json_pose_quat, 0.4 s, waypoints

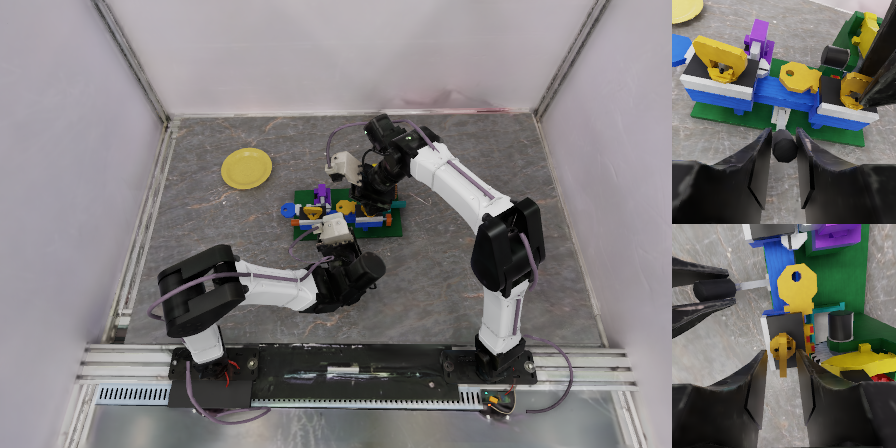R 336 -44 146, 3 50 -87, 100 -8 -1, 30. L 278 20 108, 97 10 -22, 15 -97 21, 23. Camera -160 0 962, 48 4 -88, 2 -100 -3
{"right": {"position": [0.336, -0.044, 0.146], "rotation": [0.180, -0.711, -0.654, -0.186], "gripper": 0.030}, "left": {"position": [0.278, 0.020, 0.108], "rotation": [0.033, 0.772, 0.124, 0.623], "gripper": 0.023}}

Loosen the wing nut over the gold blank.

{"right": {"position": [0.335, -0.044, 0.145], "rotation": [0.180, -0.711, -0.654, -0.184], "gripper": 0.000}, "left": {"rotation": [0.033, 0.772, 0.123, 0.623], "gripper": 0.019}}
